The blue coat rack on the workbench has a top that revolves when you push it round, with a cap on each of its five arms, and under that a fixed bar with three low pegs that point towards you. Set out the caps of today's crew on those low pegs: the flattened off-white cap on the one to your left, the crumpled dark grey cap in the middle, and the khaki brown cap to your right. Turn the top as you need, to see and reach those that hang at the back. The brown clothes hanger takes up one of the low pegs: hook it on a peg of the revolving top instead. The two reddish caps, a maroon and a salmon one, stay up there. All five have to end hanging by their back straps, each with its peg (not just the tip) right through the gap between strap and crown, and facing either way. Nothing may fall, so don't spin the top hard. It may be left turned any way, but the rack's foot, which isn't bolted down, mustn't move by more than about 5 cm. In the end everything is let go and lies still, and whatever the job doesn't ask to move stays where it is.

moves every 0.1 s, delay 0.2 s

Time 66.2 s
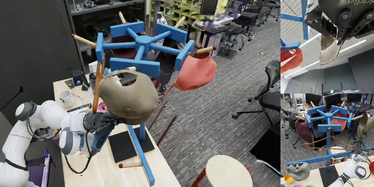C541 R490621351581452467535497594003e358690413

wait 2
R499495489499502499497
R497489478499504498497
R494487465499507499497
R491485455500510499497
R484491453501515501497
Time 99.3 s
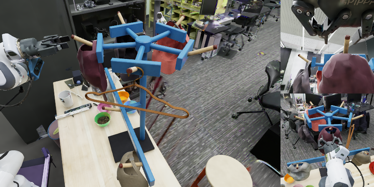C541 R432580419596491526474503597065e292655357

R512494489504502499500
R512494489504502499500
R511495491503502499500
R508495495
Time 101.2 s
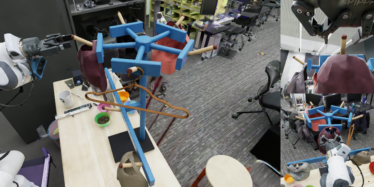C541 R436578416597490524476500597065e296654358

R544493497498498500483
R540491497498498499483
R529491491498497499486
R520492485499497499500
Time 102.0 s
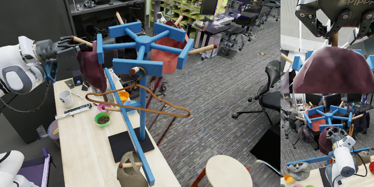C541 R452577409596489525475500597048e308649355

R522503461500494500500
R523504463500494500500
R525505465500494499500
R526506467500494499500
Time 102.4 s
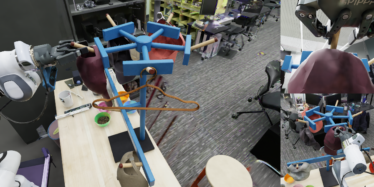C541 R457575397595489528471500596048e311648347

R528505470500493498500
R530505471500494497500
R533505472500494497500
R535504473500494496500
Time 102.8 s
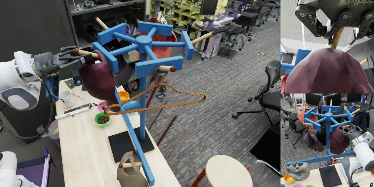C541 R463575385593486533467499594048e316648338

R538504475500495496500
R539504476500495496500
R539503479500495496500
R537503483500496496500
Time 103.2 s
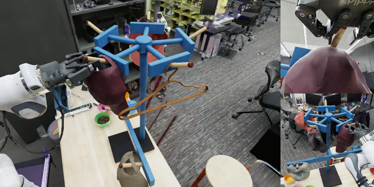C541 R471575376591481537462499593048e325649330

R529503489500496497500
R524502493500496497500
R520502496500496498500
R519502496501496498500
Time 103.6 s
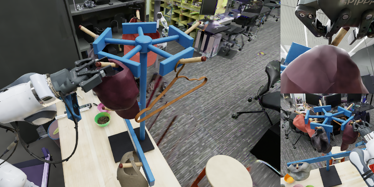C541 R481575369589477539460500592048e335651324

R515502498500497498500
R513501499500497498500
R512501499500498498500
R513501499501498498500
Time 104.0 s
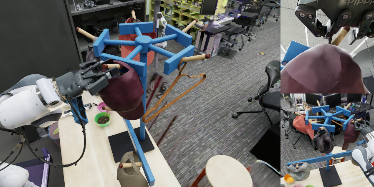C541 R485575367588475541458500591048e340652321

R513501498501498498500
R513501498501498498500
R511501499
R509501500
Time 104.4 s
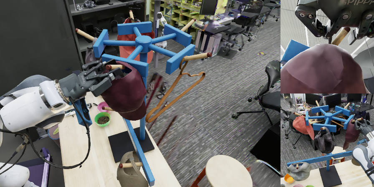C541 R487575366587474541457499590048e343653320

R507501501
R506501501
R505501501
R505501502
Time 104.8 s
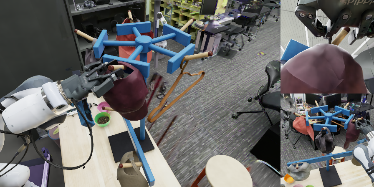C541 R489575365587473542457499590048e345654320

R504502502
R503502502
R502502503
R501502503
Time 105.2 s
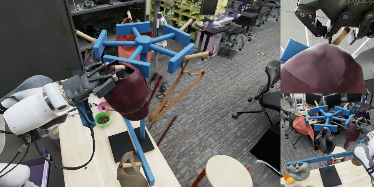C541 R489575365586472542456499590048e346654319

R500502503
R500502503
R500502502
R500501502
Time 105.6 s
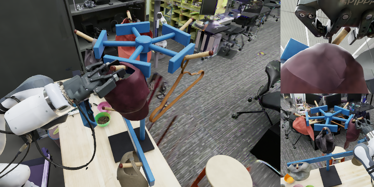C541 R490575365586472542456500590048e346654319

R500501502
R500501502
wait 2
R486505494499500500516
R473509488499500500516
R470510486500500500513
R461511485500500501500
R455513487
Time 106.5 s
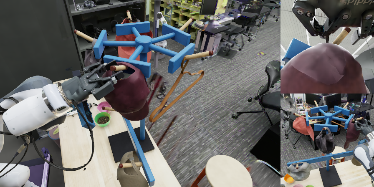C541 R488576364586473542456500590062e343654318

R456513491500500502500
R453513500499501504500
R451514508497502507500
R449515515496502510500
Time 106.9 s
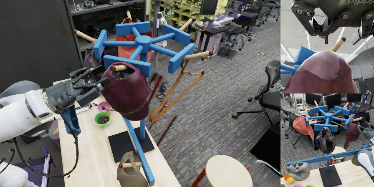C541 R477578361587474542456500590064e332654314

R450517519495503512500
R451518519495503513500
R452519519494504513500
R464517512496503510500
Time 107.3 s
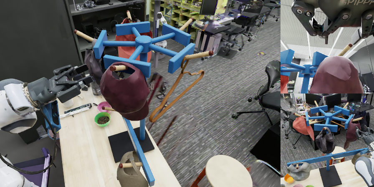C541 R464580365589482541458500591064e317653318

R465517513496504510500
R464518515496505512500
R460519519495506513500
R468515513496505510500
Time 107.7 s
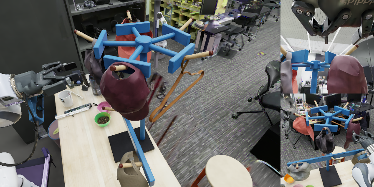C541 R453582371591491541459500591064e305653324

R469516515496506510500
R470518518497507511500
R467519523496508512500
R474516517497508509500
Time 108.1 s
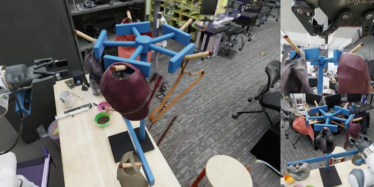C541 R443584378592501539461500592064e296655330

R476515518497509508500
R477515520498510509500
R476517526497511510500
R482512519498510508500
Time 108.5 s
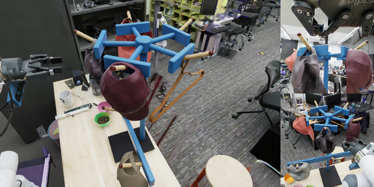C541 R434587386593510536464500593064e290657336

R484510521498511507500
R486509523498511507500
R485510529498512508500
R490507521499511506500
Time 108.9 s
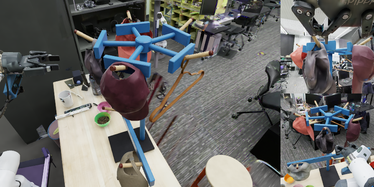C541 R427591396594517531469500595064e286658342

R491506522499512506500
R492506524499513506500
R490507531499514507500
R494504523499512505500
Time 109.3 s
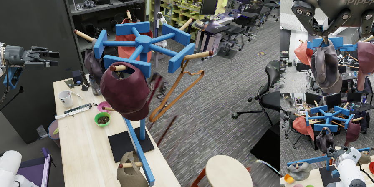C541 R422593406594524525474500597064e284659349

R496504524499512505500
R498504524499512505500
R498504526499512505500
R499502524500512504500
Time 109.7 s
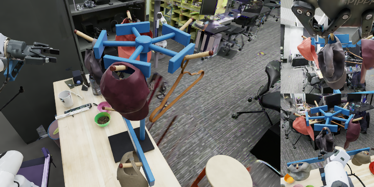C541 R417596416594529519480500598064e284659356

R509502515500510503500
R517502506500509502500
R522503500500507502500
R522503498501507501500
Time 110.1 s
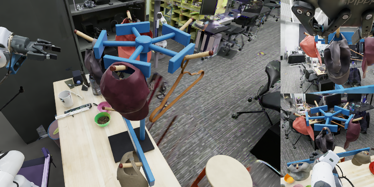C541 R414598424594533514485501599064e286659361

R520503498501506501500
R517502499501506500500
R516501500500506500500
R516500500500506499500
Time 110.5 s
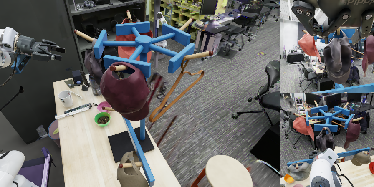C541 R419600426593535512487501599064e289658363

R516500499500506499500
R513499498501506499500
R511497497501505499500
R510496497501505498500
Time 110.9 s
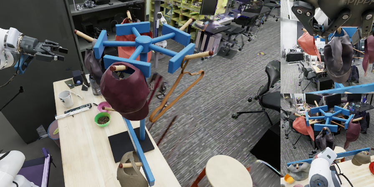C541 R421601427593536511488501599064e290657363

R509496497501505498500
R509497497501505498500
R508497498500504499500
R506498499
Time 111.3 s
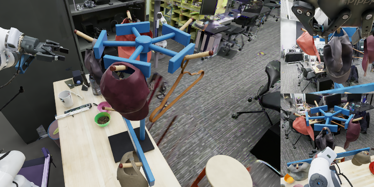C541 R422601426593535510489501599064e291657364

R503498499
hold
hold
R498501500
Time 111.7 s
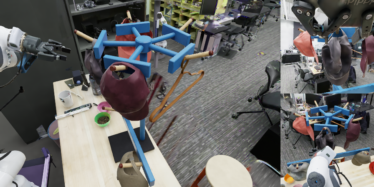C541 R424600426594534507492501600064e292657365

R498502500
R499502500
R499502499
R499502499
R499502499
R499502499
R499502499
hold
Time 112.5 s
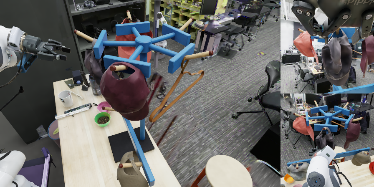C541 R424600426594534507492501600064e292657365

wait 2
R511504501501499500500
R522508502
R534511503502498500500
R541511504502497500500
R535507504502498499500
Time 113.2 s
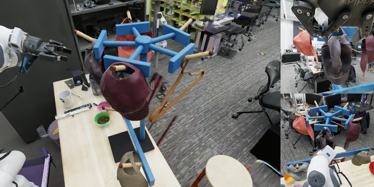C541 R425601426593535507493501600064e293656365

R532505504502498498500
R528503505502498497500
R525502505502498497500
R521502504501499497500
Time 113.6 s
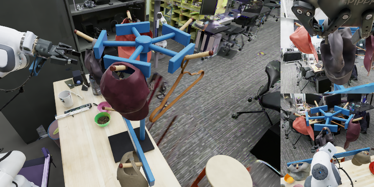C541 R435605426592538509491499600064e298654365

R519501503501499497500
R516501503501499497500
R515500503501499497500
R513500503501500497500
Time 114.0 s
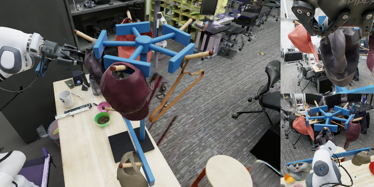C541 R440607427592538510489498599064e301653365

R513500503501500497500
R514499503501500497500
R514499502501500497500
R511498502501500497500
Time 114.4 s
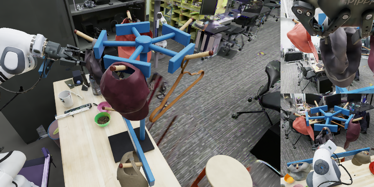C541 R443608427592538511489498599064e303652365

R509497502502500497500
R506496502502500497500
R505495502501500497500
R505495502501500497460
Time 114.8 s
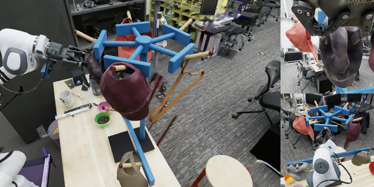C541 R445609427592538510489498599064e304652365

R505495502501499497460
R505496501501500497460
R504498501501500498460
R502499500501500499460
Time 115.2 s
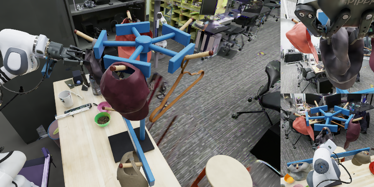C541 R445608428593536511489498599048e304652365

R502499499500500499460
R501499499500500500460
R501500498500500500460
R500500499500500500460
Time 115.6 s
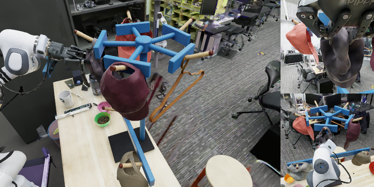C541 R446608428593535511489497599042e304652366

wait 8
R494493499
R489487499
R482480499
R476476500
R466475501
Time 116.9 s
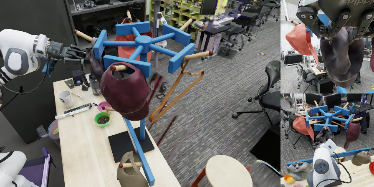C541 R446606428593534511489497599041e304652366

R459475501
R454476502499499503490
R451477502499499503490
R450479503499498504490
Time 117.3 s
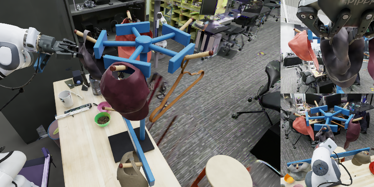C541 R438598427594532510490497599041e303653366

R450480503499498504490
R463487503499498504490
R461493503499497504490
R458497503499497504490
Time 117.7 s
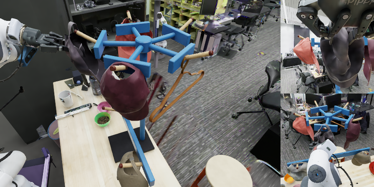C541 R426590427594532509491497600041e299654365

R456499503500497505490
R452509500499496505490
R450518498499496505490
R452525495499495504490
